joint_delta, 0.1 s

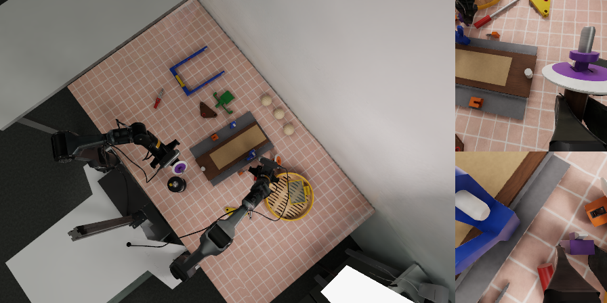R joints 6 133 -104 18 40 -34, 554 -196 32, 42 24 -88, 48 -88 -1, 30. L joints -25 83 -64 -35 57 75, 256 59 195, 12 -58 -80, -99 -9 -9, 20. Camera 341 -178 1400, 9 11 -99, 78 -63 0

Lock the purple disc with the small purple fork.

R499500499506500493495 L500500500500500500480
